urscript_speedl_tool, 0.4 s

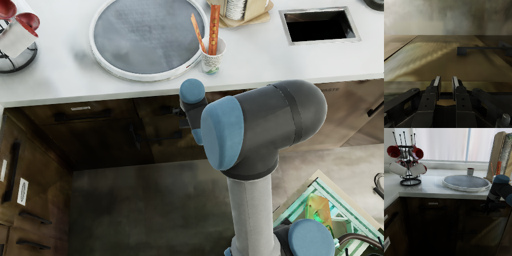R -8 1042 574, -2 97 24, -100 0 -9, 19. Camera 918, 0 90 45, 100 0 0

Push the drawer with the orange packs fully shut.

speedl(in_tool([-0.006, 0.000, 0.002, 0.00, 0.00, 0.00]), a=5)
rq_move(200)
